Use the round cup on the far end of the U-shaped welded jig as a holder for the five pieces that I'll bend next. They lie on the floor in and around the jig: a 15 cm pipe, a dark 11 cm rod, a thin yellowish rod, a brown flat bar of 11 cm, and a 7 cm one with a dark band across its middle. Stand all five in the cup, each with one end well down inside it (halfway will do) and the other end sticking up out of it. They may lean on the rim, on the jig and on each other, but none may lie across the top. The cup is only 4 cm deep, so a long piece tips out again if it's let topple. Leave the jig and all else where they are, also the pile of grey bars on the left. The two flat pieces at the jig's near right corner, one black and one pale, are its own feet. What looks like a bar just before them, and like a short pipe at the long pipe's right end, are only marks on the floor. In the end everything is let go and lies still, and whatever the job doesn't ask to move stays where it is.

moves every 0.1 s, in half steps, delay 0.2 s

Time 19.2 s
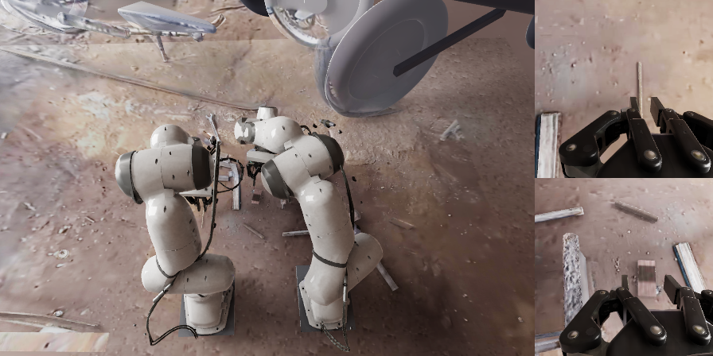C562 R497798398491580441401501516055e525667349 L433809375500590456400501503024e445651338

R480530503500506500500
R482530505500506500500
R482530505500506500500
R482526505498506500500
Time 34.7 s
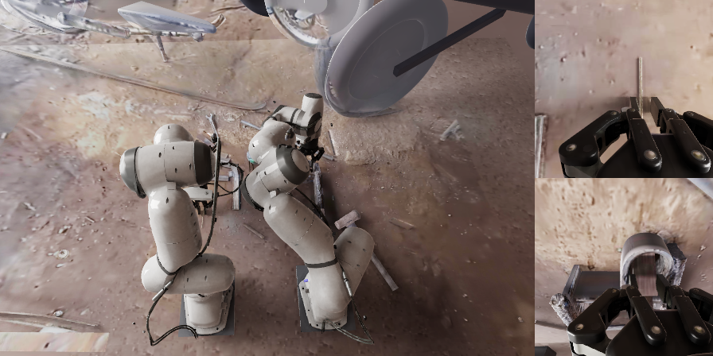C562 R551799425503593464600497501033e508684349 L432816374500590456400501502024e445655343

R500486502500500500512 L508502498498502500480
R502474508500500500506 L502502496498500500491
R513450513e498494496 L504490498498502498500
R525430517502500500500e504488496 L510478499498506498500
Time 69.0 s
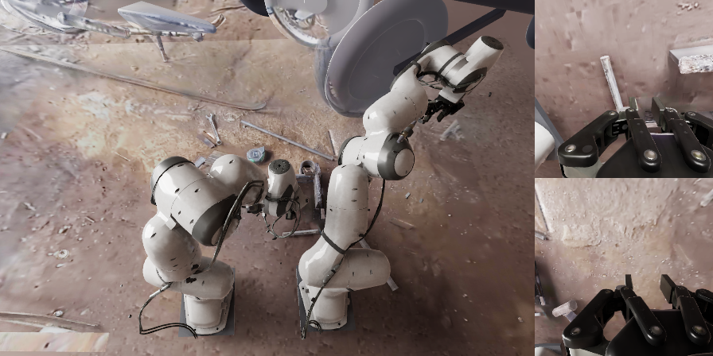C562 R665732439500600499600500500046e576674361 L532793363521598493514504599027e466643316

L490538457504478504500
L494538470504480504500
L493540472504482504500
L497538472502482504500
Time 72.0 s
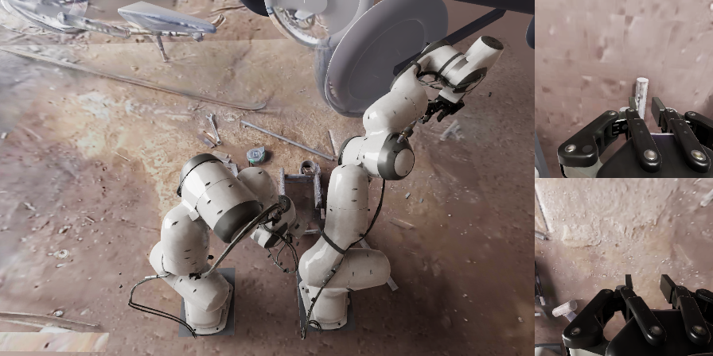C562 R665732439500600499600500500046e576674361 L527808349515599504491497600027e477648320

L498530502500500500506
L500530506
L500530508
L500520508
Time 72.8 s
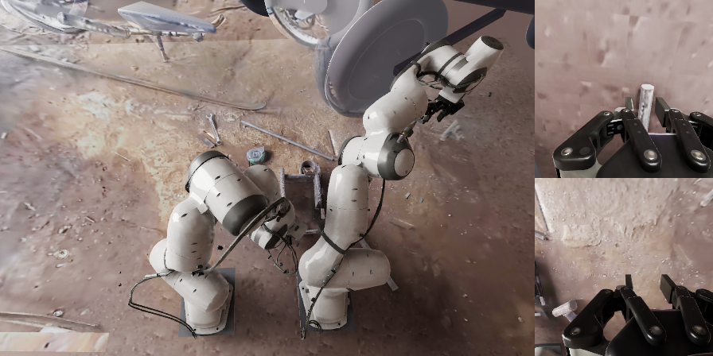C562 R665732439500600499600500500046e576674361 L527814349514599503490499600037e481652325

L498512508
L498506508
L497502510
L497500510
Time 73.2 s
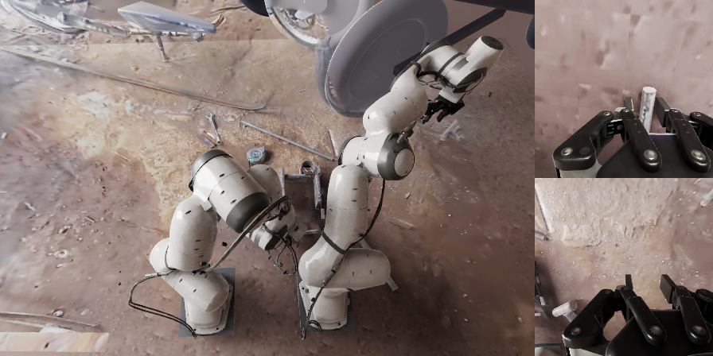C562 R665732439500600499600500500046e576674361 L527816349514599502490499599037e482653327

L497500510
L498500506
L498502504
hold
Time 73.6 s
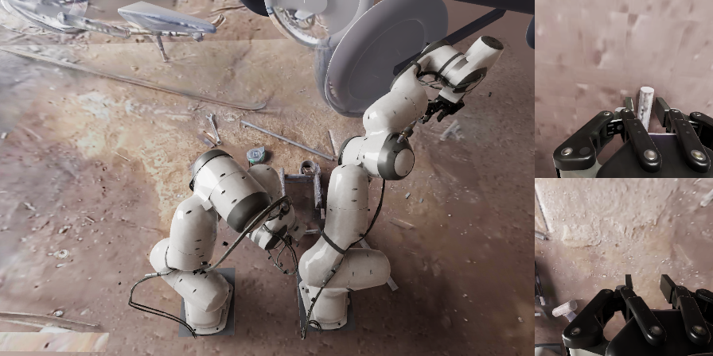C562 R665732439500600499600500500046e576674361 L527816349515599503490498599037e483653327

hold
hold
hold
hold
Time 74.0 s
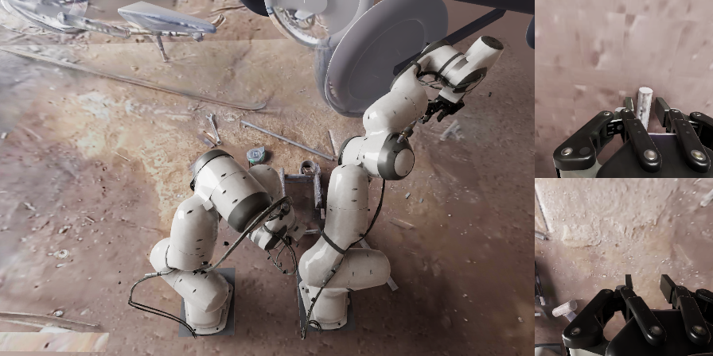C562 R665732439500600499600500500046e576674361 L527816350515599504491498600037e483654327

hold
L500500500500500500464
L500500502500500500464
L500500502500498500468
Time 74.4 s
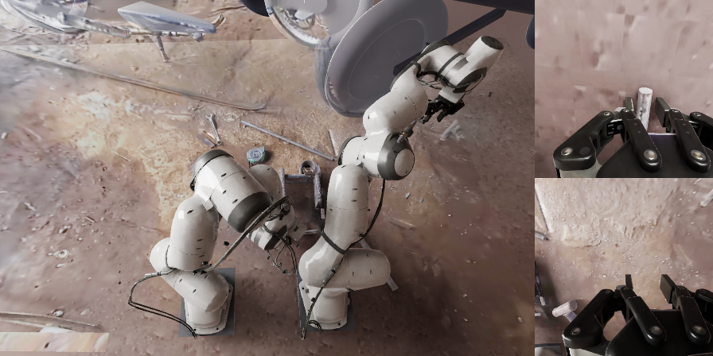C562 R665732439500600499600500500046e576674361 L527816350515599504491497600035e483654327

L498494500500498500478
L498480502498498500484
L500466504498496500484
L503428514494490498484
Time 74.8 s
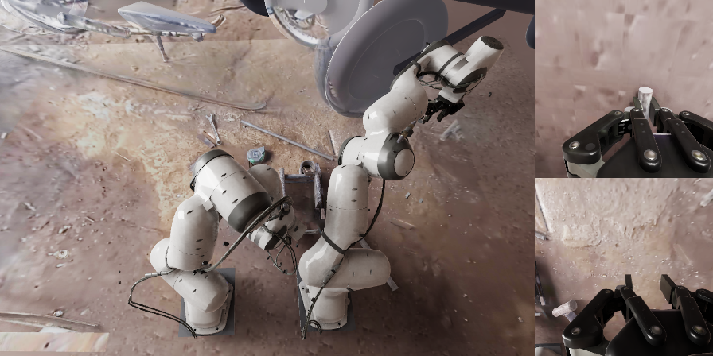C562 R665732439500600499600500500046e576674361 L527816350515599504491497600017e483653327

L507392524490482495490
L510356541484472493490
L507336552482466493490
L505342560480464495490
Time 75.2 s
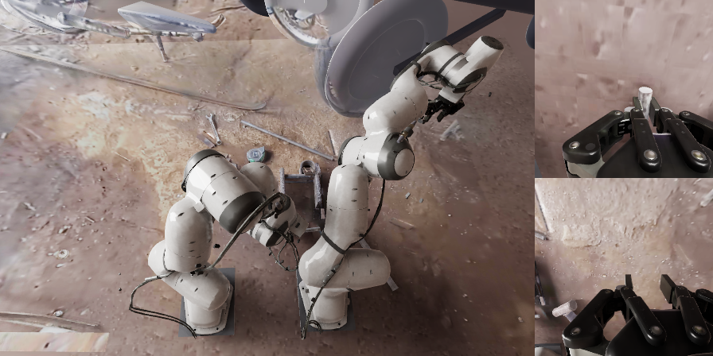C562 R665732439500600499600500500046e576674361 L530810351517599501488501599017e477650324

L507354560480462495490
L513386557476460495490
L521412557472458495490
L525438559468454494490
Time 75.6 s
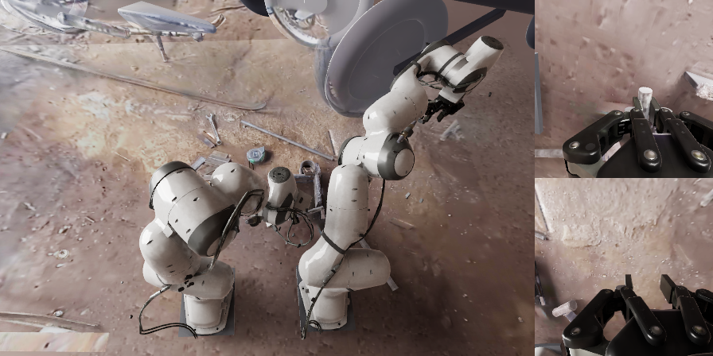C562 R665732439500600499600500500046e576674361 L532789361521598495470512595017e465641311

L529454562464450494490
L531462564462450494490
L535466564460450494490
L537468564460450496490
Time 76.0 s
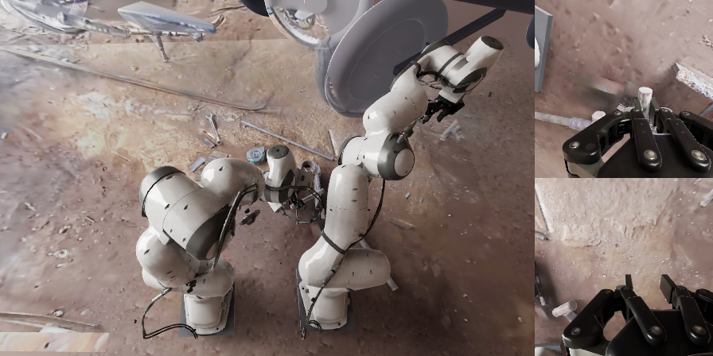C562 R665732439500600499600500500046e576674361 L534779370525596487452524584017e463640310

L539468564460452496490
L537468562458452498490
L535466560458454500490
L533466560456454502490
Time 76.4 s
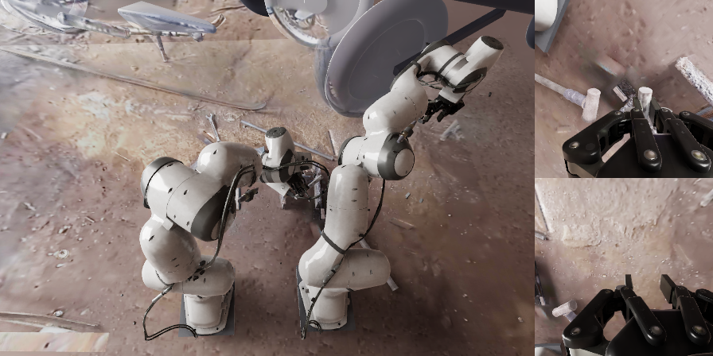C562 R665732439500600499600500500046e576674361 L538775379531592478435538566017e462643318

L533464558456454502490
L531466556456456504490e502534566
L529468556456458506490
L531470552456458506490
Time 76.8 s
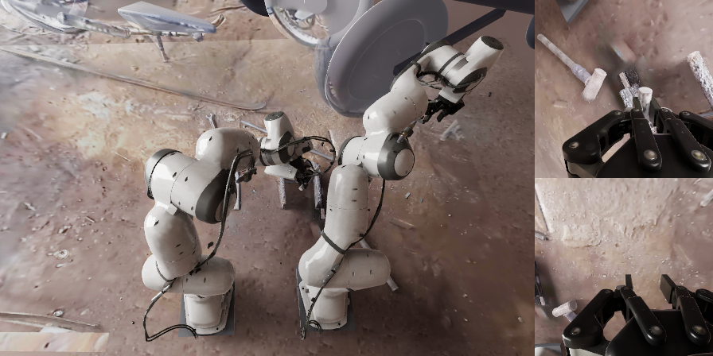C562 R665732439500600499600500500046e576674361 L542772386536588469424547545017e461646326

L538470548456458506490
L540472544454458508490
L540472544454460508490
L538474544452460507490
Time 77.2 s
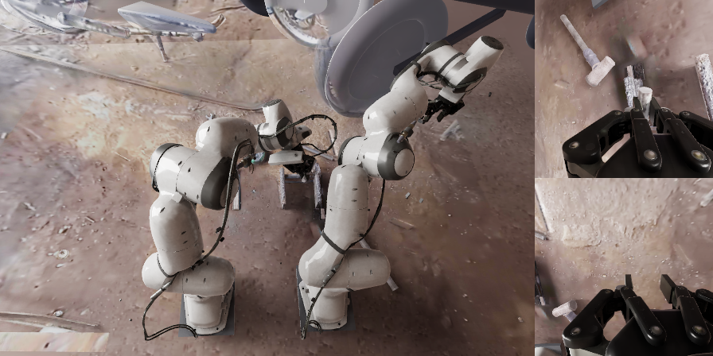C562 R665732439500600499600500500046e576674361 L544768394541582460415550516017e462651335

L538478544452460507490
L536488544451462509490
L534496542451464509490
L530496532464474508490
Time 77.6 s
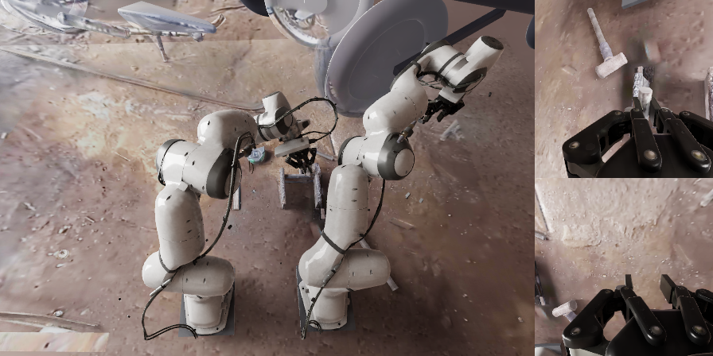C562 R665732439500600499600500500046e576674361 L547767399545575451412546490017e462657343

L527500527470480506490
L525498521474482505490
L521496519476484503490
L519496519478484503490
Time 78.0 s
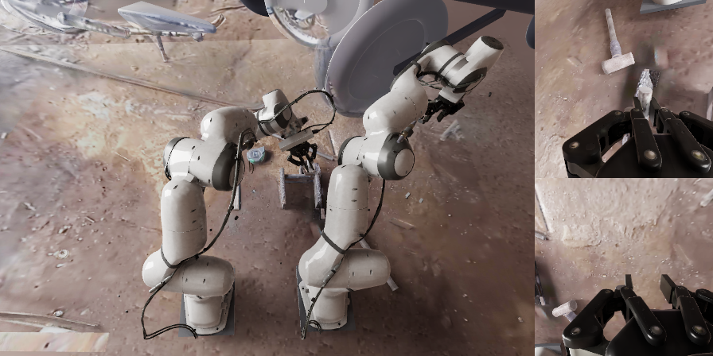C562 R665732439500600499600500500046e576674361 L550769403547569445412538472017e463664351

L515492515482488501490
L513492513484490501490
L513492511486492501490
L513492511486492501490
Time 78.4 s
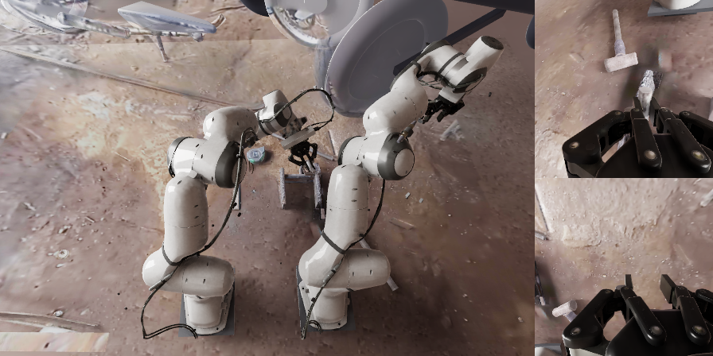C562 R665732439500600499600500500046e576674361 L551772405549566443413534465017e464668354

L512490509490492499490
L510486509490494499490
L508482506492494498490
L508480506492496498490
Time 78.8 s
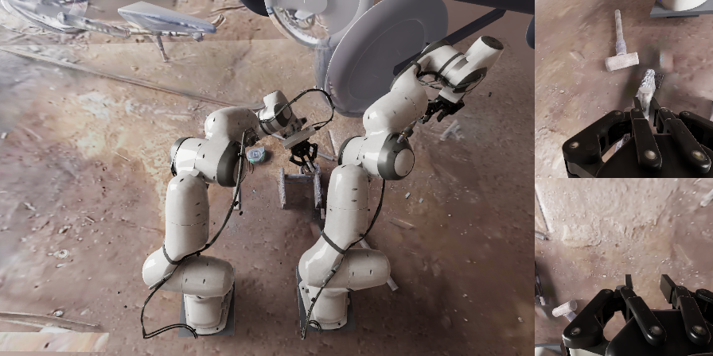C562 R665732439500600499600500500046e576674361 L552773406549565442413532463017e464670356

L508480504494496498490
L508480504494496498490
L506484504494496500490
L504488504
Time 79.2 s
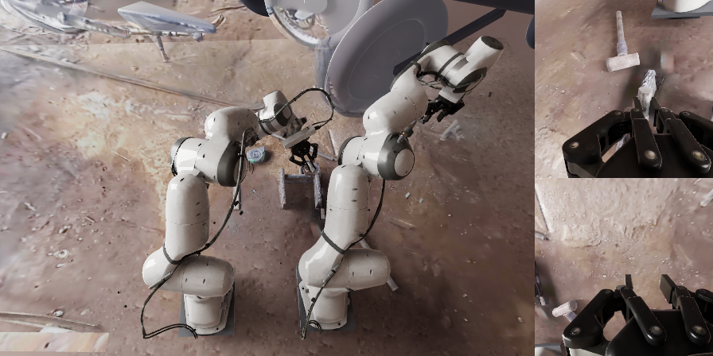C562 R665732439500600499600500500046e576674361 L552773406550564441413532462017e465671356

L502496502
hold
hold
hold
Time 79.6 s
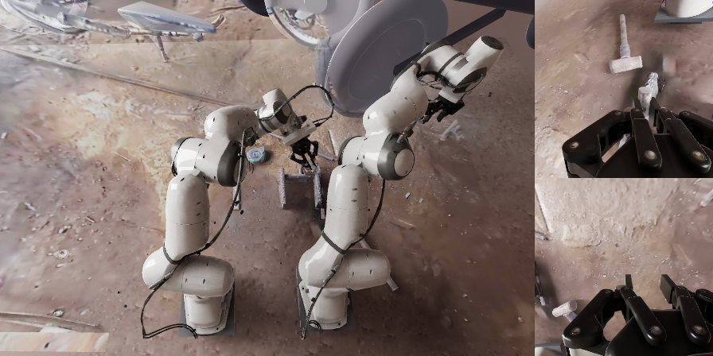C562 R665732439500600499600500500046e576674361 L553771407551563441414531460017e465671356

hold
hold
hold
hold
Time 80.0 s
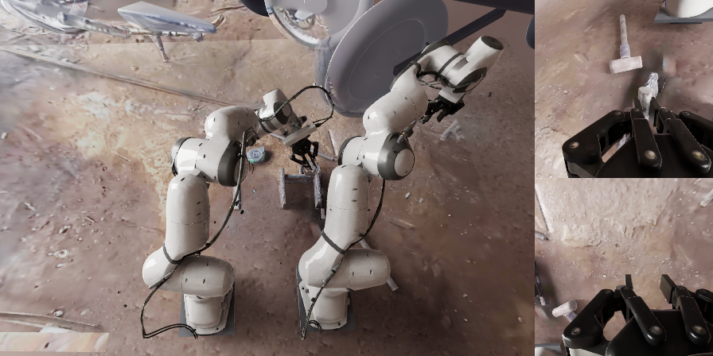C562 R665732439500600499600500500046e576674361 L553771407551563441414531459017e465671356

L500520500
L502538500
L504540500
L506544508
L505542516
L505540520506500498490
L503536520506500498490
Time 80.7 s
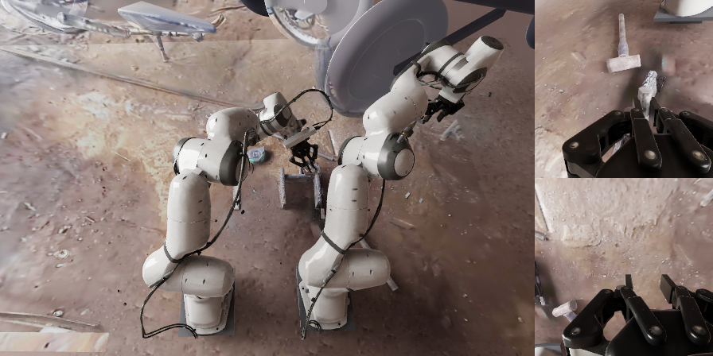C562 R665732439500600499600500500046e576674361 L553776406550562439414529459017e465674358

L503532520508502498490
L501524516508502498490
L501524514508504498490
L499526514508504498490
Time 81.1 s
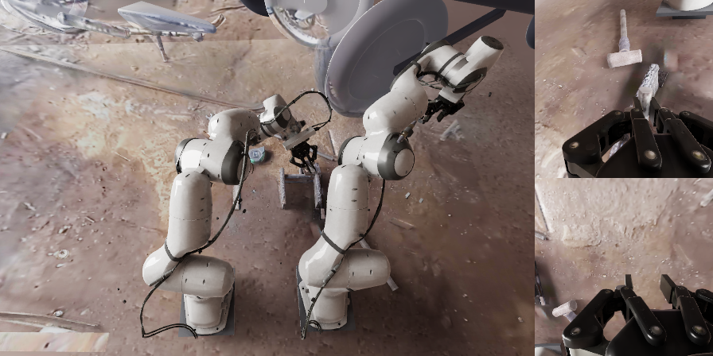C562 R665732439500600499600500500046e576674361 L553780408551561440414529457017e466677360

L499528514508504498490
L499526512508504498490
L497522510508504498490
L498518506508504498490
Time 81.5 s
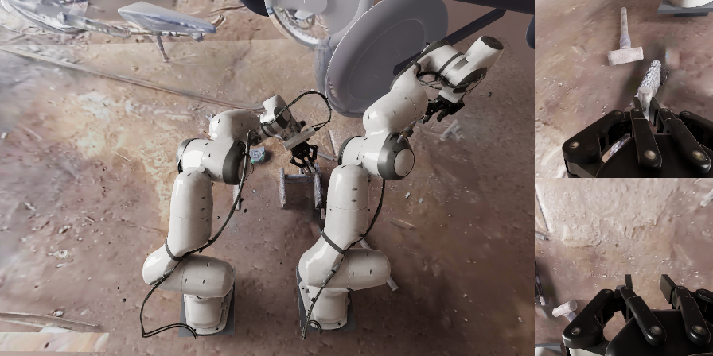C562 R665732439500600499600500500046e576674361 L554781409551561440415529457017e466678361

L496516506508504498490
L496516504508504498490
L496516504508504498490
L496514502506504500490
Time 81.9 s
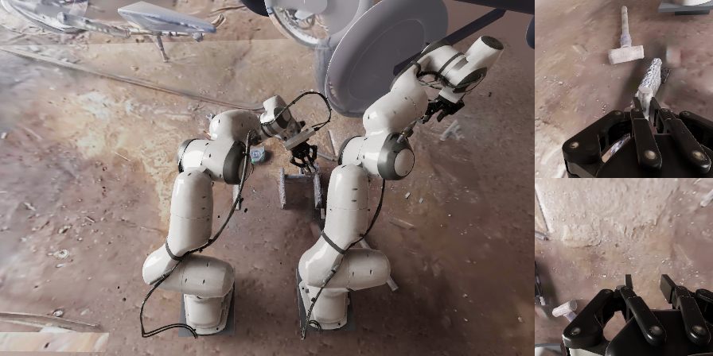C562 R665732439500600499600500500046e576674361 L554782409552561440415530457017e466679361

L496508500504504500490
L498504500
hold
hold
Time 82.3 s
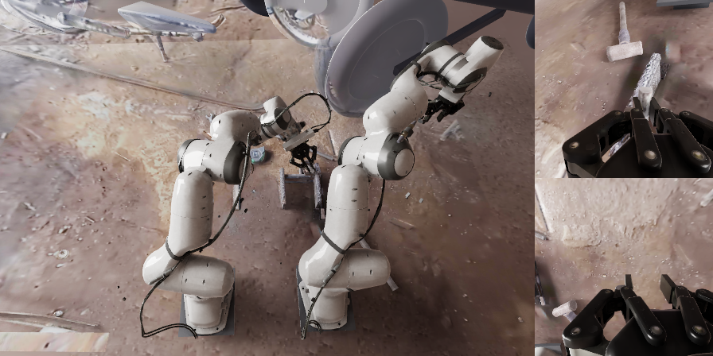C562 R665732439500600499600500500046e576674361 L554784410551562441414531459017e467680361

hold
hold
L500496500500500500514
L500496500500500500512
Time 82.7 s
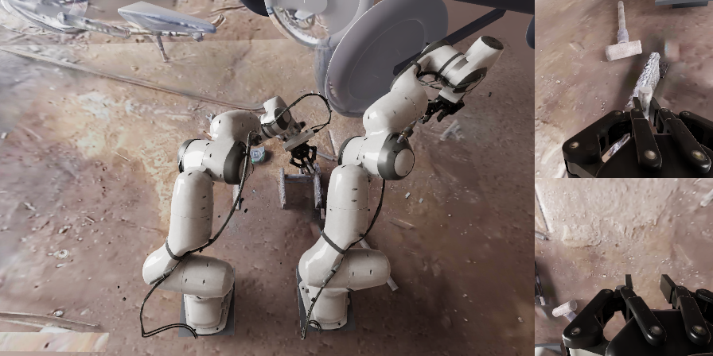C562 R665732439500600499600500500046e576674361 L553784410551563441414531460017e467680361

L500498500500500500512
hold
hold
hold
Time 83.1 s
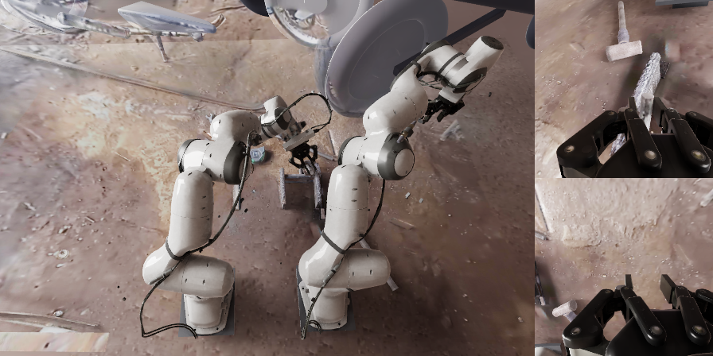C562 R665732439500600499600500500045e576674361 L554784410551563441414532460029e467680361

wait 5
L494490506
L487480511
L479450521
L473422527
L473396525
L475382521
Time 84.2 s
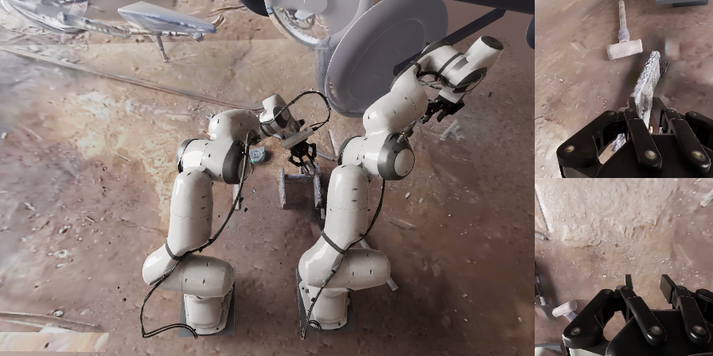C562 R665732439500600499600500500046e576674361 L552782412551563442414533460029e466679361

L483400509
L490422501
L494454494
L498476492
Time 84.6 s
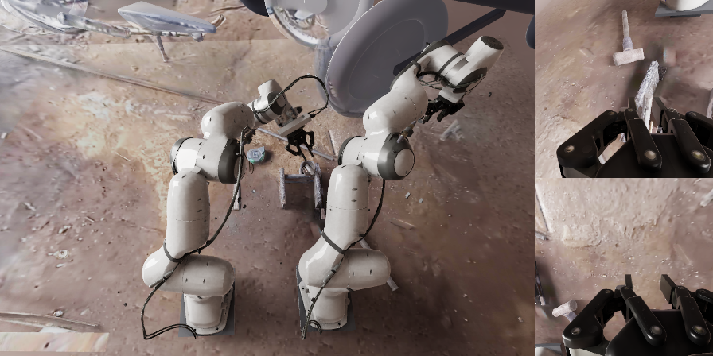C562 R665732439500600499600500500046e576674361 L549767417552563442415533460029e463675359

L498490492
L498494492
L498494492
L498494492
